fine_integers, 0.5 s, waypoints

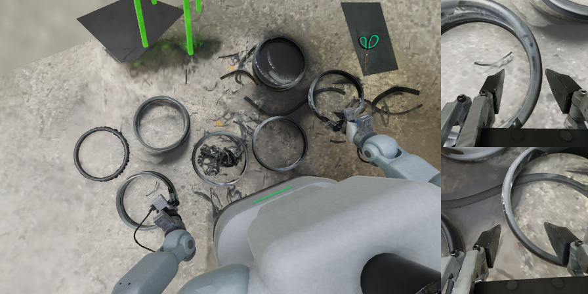R 236 -392 88, 58 -5 -81, -7 -100 1, 56. L 198 407 105, 56 15 -81, 27 -96 1, 50. Camera 224 146 1115, 6 -3 -100, -38 -93 1
23594,-39162,8786,29580,-915,9579,5597,19756,40676,10540,-28886,-4010,-9347,4984

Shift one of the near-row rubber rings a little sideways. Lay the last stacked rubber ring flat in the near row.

22679,-27817,10386,30143,2124,9869,5664,14943,54299,12724,-27595,-7197,-8951,5760
